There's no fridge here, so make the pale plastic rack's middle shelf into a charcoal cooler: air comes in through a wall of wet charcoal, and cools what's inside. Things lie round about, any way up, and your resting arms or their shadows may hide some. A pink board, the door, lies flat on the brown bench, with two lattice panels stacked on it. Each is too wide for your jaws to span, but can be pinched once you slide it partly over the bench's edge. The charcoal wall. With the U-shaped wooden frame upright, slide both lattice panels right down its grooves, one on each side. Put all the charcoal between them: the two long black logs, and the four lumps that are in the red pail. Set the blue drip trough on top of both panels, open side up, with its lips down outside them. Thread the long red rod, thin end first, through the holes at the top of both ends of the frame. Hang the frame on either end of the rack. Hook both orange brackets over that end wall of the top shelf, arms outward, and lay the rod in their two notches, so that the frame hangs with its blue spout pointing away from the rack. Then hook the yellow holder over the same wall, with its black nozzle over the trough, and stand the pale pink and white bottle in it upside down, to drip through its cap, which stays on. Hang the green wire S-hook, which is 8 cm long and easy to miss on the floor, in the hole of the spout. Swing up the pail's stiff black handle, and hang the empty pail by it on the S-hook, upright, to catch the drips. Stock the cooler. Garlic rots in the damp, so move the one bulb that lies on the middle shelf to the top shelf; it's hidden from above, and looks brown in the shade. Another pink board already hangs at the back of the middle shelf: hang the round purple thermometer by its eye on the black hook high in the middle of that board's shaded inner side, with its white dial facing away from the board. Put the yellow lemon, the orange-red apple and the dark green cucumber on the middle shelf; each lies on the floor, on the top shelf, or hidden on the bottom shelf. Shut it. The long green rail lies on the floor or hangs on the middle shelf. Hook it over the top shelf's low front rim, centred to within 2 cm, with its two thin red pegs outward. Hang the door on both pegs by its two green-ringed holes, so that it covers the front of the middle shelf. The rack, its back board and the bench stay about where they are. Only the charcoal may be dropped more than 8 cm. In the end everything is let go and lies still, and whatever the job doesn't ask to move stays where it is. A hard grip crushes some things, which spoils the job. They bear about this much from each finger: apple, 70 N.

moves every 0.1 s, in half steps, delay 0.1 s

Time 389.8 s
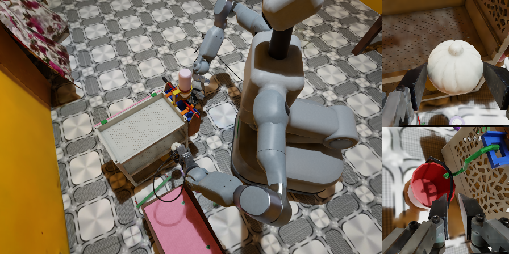C560 R501802444477570433419448473015e554678538 L481767369465557574590499543059e559662272

L493386510
L495388509
L495386509
L495386509
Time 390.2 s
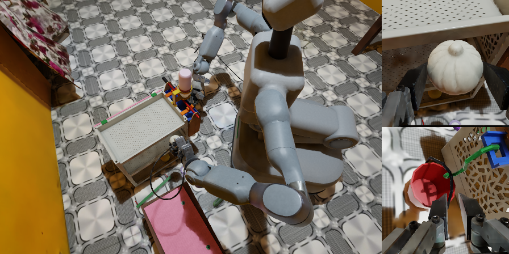C560 R501802444477570433419448473015e554678538 L481746369465557574590499544059e571655271

L494386508
L495388506
L495430504
L495474504
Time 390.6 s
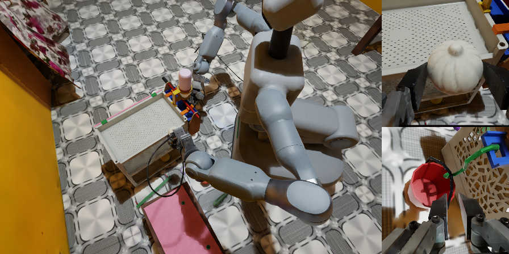C560 R501802444477570433419448473015e554678538 L480727369464556575590500543059e579652271

L500496504
L500496504
L498496504
L499496502
L499496502
L499496502
L499496502
L498496504
L499496502
L499498502
hold
L486500502e487506498
L450506501497496501490e460520495
L402514502496492503490e421536496
